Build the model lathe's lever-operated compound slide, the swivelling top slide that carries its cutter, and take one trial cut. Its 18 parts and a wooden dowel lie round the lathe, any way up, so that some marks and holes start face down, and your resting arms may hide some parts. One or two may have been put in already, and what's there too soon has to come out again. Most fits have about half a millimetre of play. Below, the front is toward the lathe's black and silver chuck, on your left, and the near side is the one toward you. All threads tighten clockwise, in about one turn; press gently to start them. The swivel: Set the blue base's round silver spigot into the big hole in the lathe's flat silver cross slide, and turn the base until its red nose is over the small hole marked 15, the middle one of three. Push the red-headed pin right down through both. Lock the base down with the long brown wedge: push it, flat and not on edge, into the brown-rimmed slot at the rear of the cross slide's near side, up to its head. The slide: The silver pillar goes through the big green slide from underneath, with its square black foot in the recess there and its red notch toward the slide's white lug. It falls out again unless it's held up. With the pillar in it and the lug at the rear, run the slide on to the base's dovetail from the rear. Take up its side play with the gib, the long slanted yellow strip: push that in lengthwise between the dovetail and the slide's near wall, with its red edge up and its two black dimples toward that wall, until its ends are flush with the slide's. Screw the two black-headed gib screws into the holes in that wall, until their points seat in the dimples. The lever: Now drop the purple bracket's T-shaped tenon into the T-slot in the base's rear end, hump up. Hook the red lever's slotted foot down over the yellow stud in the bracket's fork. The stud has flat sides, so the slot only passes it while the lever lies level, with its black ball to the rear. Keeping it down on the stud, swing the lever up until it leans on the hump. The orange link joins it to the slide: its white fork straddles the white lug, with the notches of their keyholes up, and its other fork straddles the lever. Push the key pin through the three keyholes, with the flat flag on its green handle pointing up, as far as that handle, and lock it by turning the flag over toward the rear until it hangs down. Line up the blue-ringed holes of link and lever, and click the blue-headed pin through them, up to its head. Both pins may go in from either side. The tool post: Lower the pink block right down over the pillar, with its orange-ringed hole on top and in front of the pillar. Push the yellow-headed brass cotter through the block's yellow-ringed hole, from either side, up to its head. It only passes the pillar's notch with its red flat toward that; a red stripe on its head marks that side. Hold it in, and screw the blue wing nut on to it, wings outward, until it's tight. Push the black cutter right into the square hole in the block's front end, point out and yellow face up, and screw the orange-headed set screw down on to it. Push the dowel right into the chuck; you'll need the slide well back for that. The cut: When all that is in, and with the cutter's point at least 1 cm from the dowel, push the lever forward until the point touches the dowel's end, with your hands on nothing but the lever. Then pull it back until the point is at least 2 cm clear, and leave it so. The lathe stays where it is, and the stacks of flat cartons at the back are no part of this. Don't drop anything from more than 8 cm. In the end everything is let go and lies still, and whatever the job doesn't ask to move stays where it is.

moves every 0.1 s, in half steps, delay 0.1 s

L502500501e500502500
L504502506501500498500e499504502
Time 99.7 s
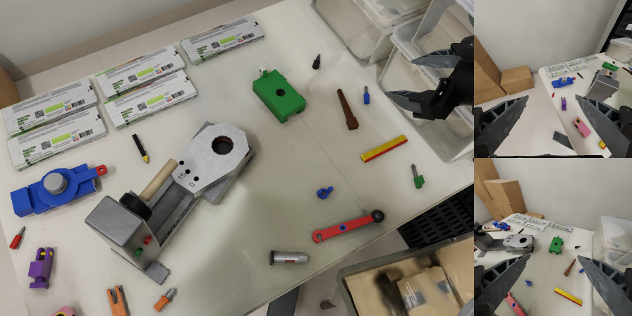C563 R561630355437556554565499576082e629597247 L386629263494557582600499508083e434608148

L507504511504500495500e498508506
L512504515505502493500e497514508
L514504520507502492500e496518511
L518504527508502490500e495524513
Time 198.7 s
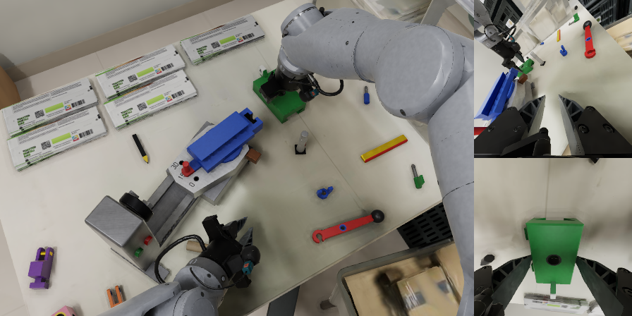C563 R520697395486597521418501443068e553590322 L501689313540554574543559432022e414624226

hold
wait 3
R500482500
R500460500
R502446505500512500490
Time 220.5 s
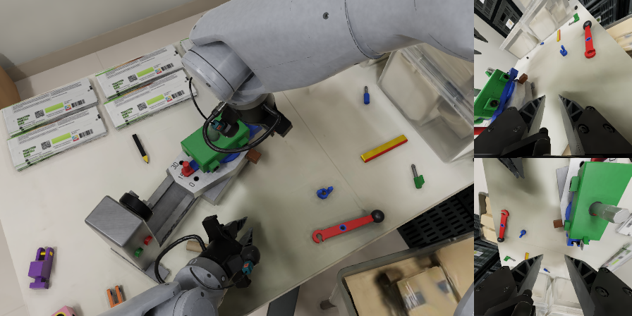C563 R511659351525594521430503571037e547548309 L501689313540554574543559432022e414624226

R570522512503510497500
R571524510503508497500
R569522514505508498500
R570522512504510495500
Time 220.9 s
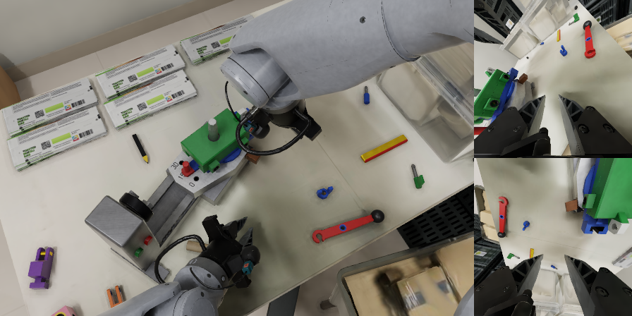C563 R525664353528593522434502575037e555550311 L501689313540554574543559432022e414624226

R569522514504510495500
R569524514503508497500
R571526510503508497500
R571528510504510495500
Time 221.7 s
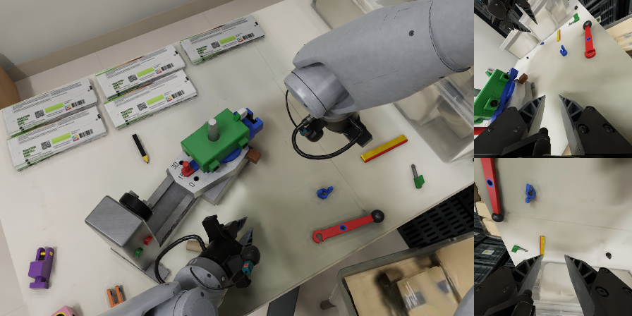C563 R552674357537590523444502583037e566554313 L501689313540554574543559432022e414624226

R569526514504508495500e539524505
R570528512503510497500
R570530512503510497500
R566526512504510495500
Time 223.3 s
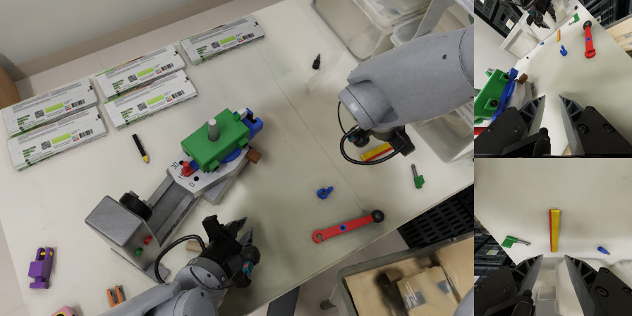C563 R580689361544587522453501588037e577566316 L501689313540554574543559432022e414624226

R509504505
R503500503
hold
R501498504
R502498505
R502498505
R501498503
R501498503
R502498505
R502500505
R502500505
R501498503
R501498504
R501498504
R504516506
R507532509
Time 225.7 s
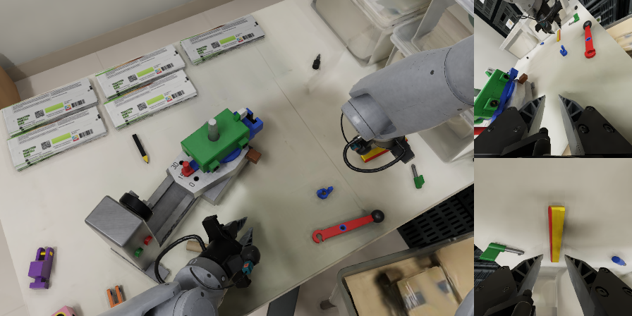C563 R584699363545586523453501588037e576574319 L501689313540554574543559432022e414624226

R501506504
R500508506
R502510505
R502508505
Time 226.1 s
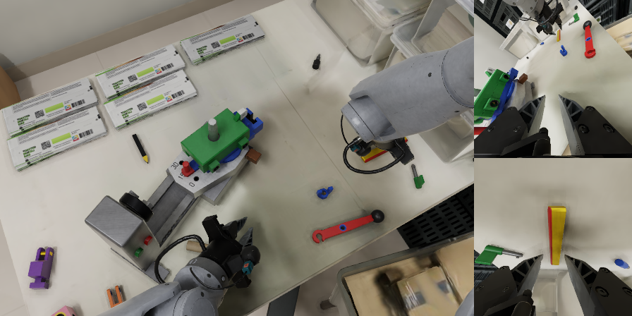C563 R584701363545586523453501588037e576575319 L501689313540554574543559432022e414624226

R501504504499500502462
R498500506499500502462
R500498506502500501477
R501498504502500501482
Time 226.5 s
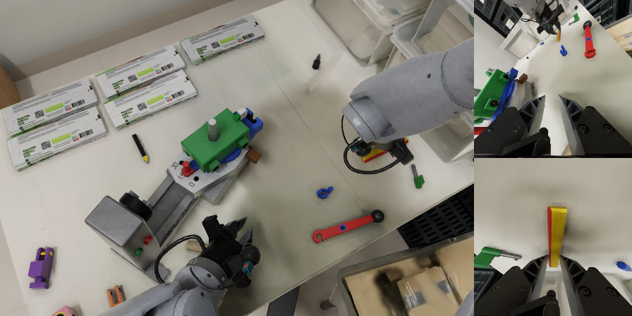C563 R584702363544587523453501588019e576576319 L501689313540554574543559432022e414624226

R499498504500500500482
R499498504500500500482
R499498504
R499498504
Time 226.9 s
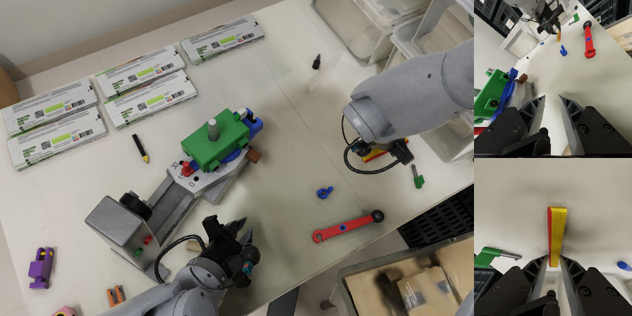C563 R585702363544587523453501588019e576576319 L501689313540554574543559432022e414624227

R499498504
R500498506
R500498506
R499498504
R499498504
R499498504
R501498504
R500498506
R499498504
R499498504
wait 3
R499482502 L526486505509506505500
R499468502 L552472508518512510500
R499470502 L559470506514514507500
R496464492496504499490 L559470506514514507500
R489454483492506497490 L564466510520514509500
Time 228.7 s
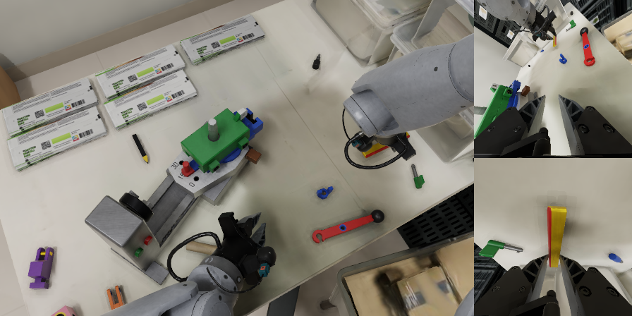C563 R584697363544587522453501588019e576572318 L508685314542550576535568436022e416625231

R485456488494504498490 L564468505518514508500
R474460476491506497490 L562470505516514508500
R466462458483510494490 L564466510519516511500
R462464463484508497490 L562468509518514510500
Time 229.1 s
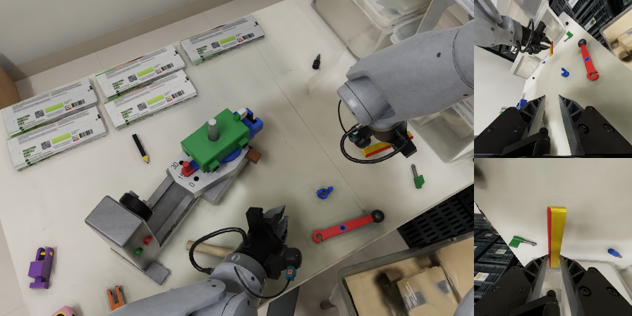C563 R581689358547587513458509590019e575566317 L519679316545543578524578443022e421626238

R456468463486508497490 L562470509518514508500
R454470454482510496490 L567468509520516509500
R457472460484508497490 L562470509518514510500e535486552
R459472460485508495490 L561480519514512509500e541486552
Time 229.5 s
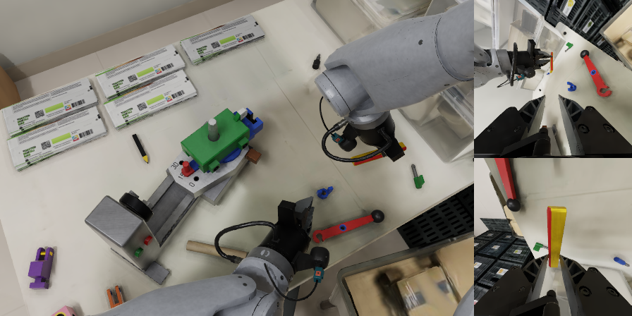C563 R572682348550587498466522591019e569563317 L531673318550536579513587452022e427626247

R458472458485508495490 L560486527513510506500
R460476463486506497490 L554490527511510506500
R476486479492504497490 L537494515508506503500
R480488485494504498490 L517496506
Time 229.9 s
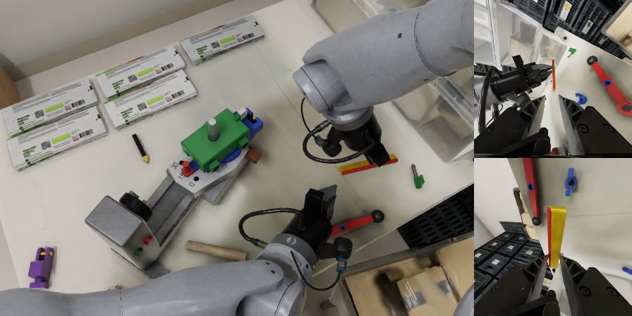C563 R565678340552584486471533590019e564561317 L541670323553532578506591458022e434624254

R479488480492506497490 L509500499
R481488481492504497490 L508500496
R484492484494502498490 L508498496
R488494487496502499490e499504502 L508498496
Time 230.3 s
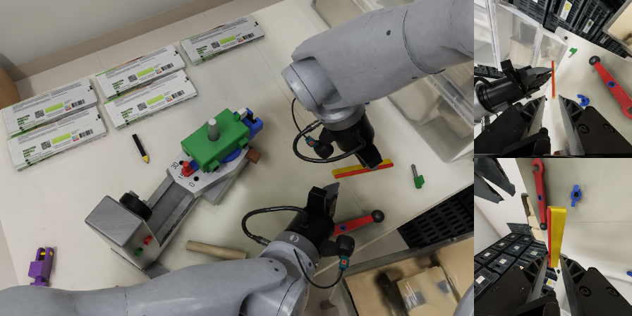C563 R561675336553583480475537589019e561560317 L541671324553532579506591459022e435624255

R491494488496502499490e502504501 L508498496
R493496491496504501490 L508498496
R494496492 L508498496
R493498491498502499490 L507498498
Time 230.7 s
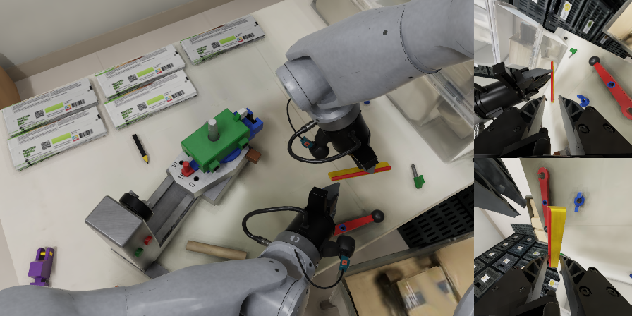C563 R559674334553582478476540589019e561561317 L542670324553532579506591459022e436624255

R493496491496502499490 L504498499
R493496491
R495498496
hold
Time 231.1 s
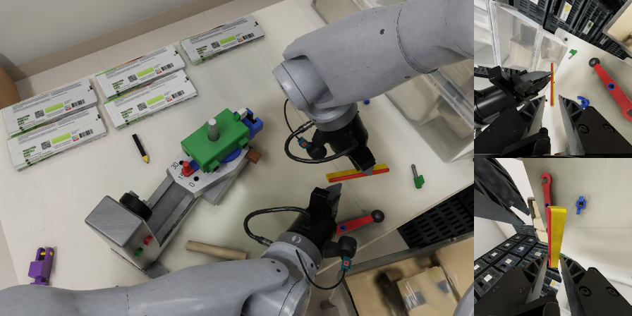C563 R558673333553581476477541588019e560560317 L542670323554531578506591459022e436624255

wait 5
L508504513499502502500
L515508524
L516506527500502500500
L514506522498504499500
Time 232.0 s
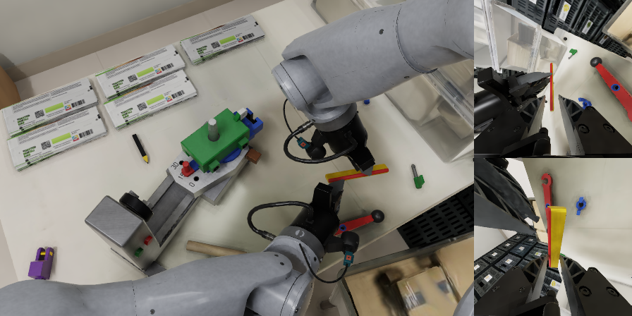C563 R558673333553581476478541588019e560560317 L544671326554532578505591459022e438624257

L510504518
L507502517
L507502511
L504502508
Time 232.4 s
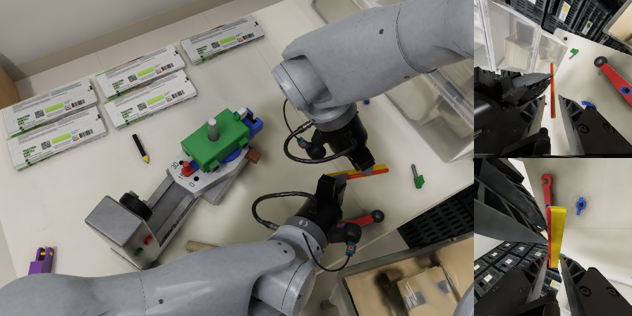C563 R558673333553581476478541588019e560560317 L546672330555532577504591459022e440624259

L504502506
L506502506
L508504507
L506504508
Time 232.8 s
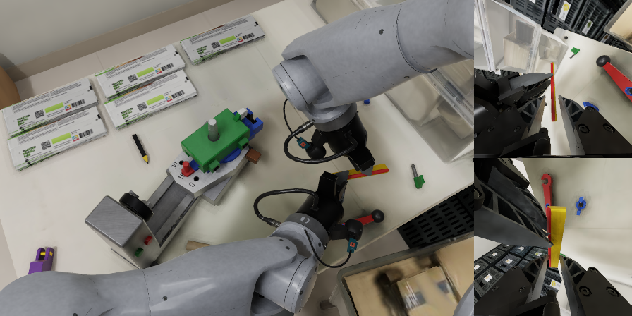C563 R558673333553581476478541588019e560560317 L547673331555532577504591459022e442624259

L502502505498500499477
L502500501498500499477
L502498501501500498490
L502498501501500498493
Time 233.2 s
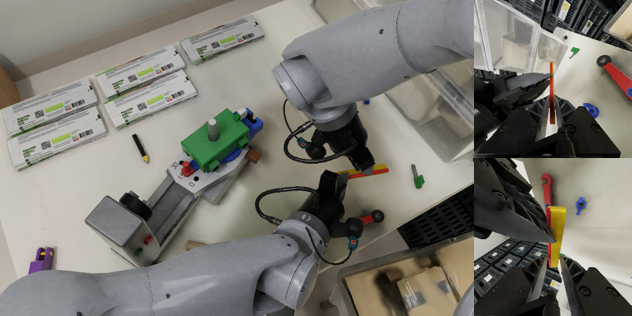C563 R558673333553581476478541588019e560560317 L547674332555533577504591458008e442624259

L502498501500502500493
L502498501500502500493
hold
hold
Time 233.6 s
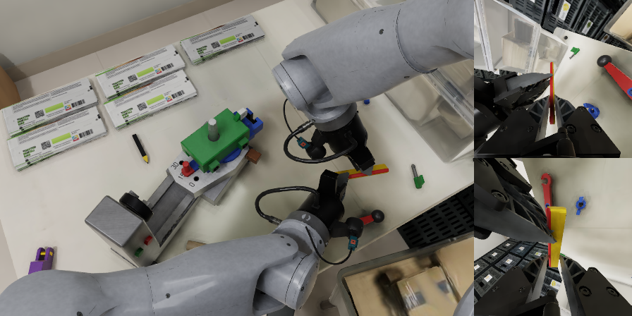C563 R558673333553581476478541588019e560560317 L548673332556533576504591458008e442624259

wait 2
R500500500498500499514
R500500500498500499512
R500502500500500500509
hold
R491484507
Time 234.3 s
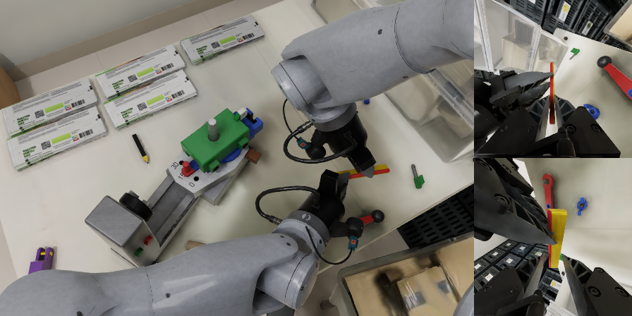C563 R558673333553581475478542588029e560560317 L548673332556533576504591458008e442624259

R479468512
R473460518
R472458520
R482452528504492512494 L496492505491496488493
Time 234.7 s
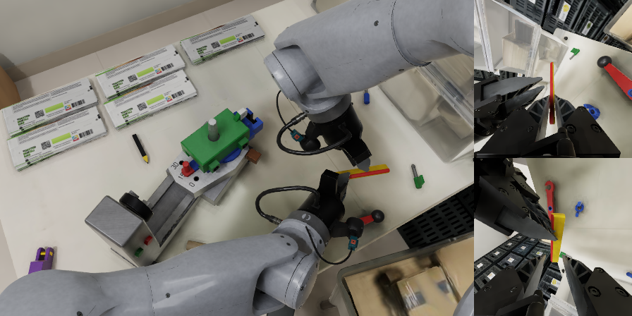C563 R554667334553580474478543588029e559557315 L548673332556533576504591458008e442624259

R489448537505484523494e530448470 L492486510481494476493
R495444539507482528500e543446466 L487486514478492471493
R499440538508482526500 L477490517478490473493
R500440536507482528500 L480490516478490473493
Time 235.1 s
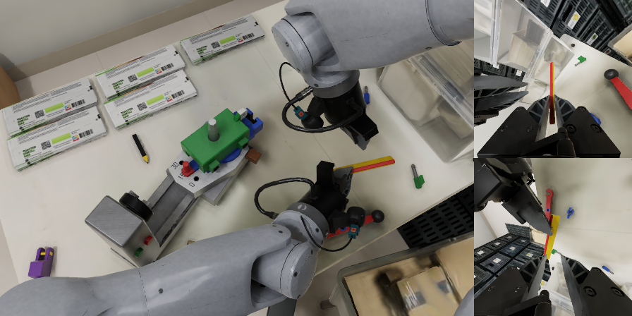C563 R551657340543589482461536585024e564549310 L549670333559532574520583448008e441626257

R498444535505482527500 L479488518478492473493
R498444535505482527500 L480490516478492473493
R498444535505484527500 L477490517478490473493
R498444535505484527500 L480492516478490473493
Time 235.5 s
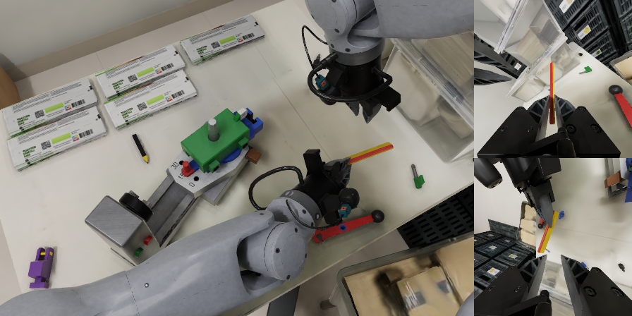C563 R550646347527596489443525578024e576544304 L547666336563532571538568437008e439628254

R499444538507484528500e544488471 L480492516478492473493
R502464526505492517500e522488480 L481498512486494485493
R503484527504496512500 L478498514486492485493
R503496529504490514500 L483494513479492476493
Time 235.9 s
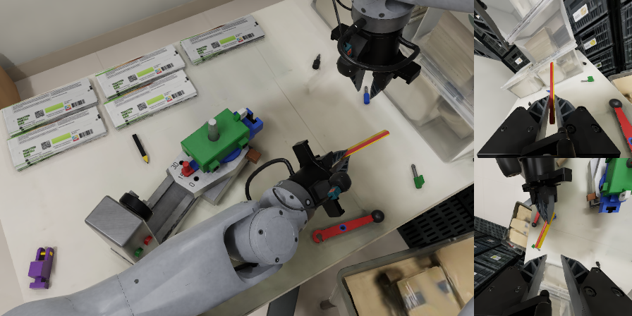C563 R549637352512599494432513572024e583542300 L546663338565530570550552431008e438631252

R505498523503496510500 L480490516478492473493e493504489
R505498510 L479490518478492473493e493504491
R503500503 L477492517479492474493
Re491492497 L477490517479490474493
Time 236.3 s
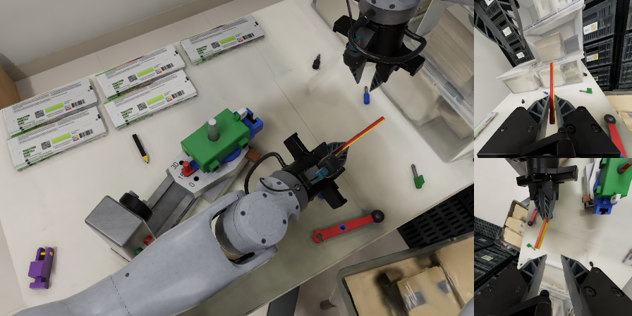C563 R549637355507600495429508570024e585543300 L545660340568528567561530426008e438632250

Re489490496 L482500510486492485493
R505498504 L484498509488494487493
R503498503 L484498509484494484493
R503500503 L483496511486494485493
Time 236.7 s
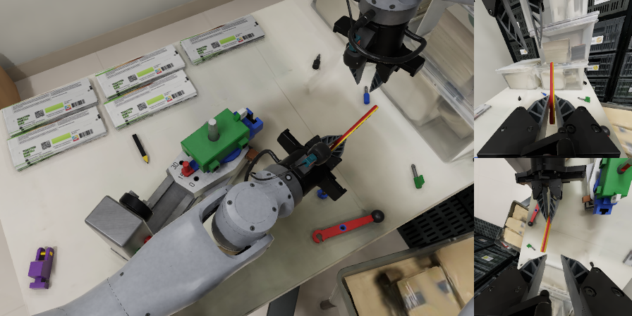C563 R549637355507600495429509570024e584542299 L544658342569526567566513426008e439634248

R503500503 L487502508493496491493
L487502506493496491493
L487500506489496488493
L487498508489496488493
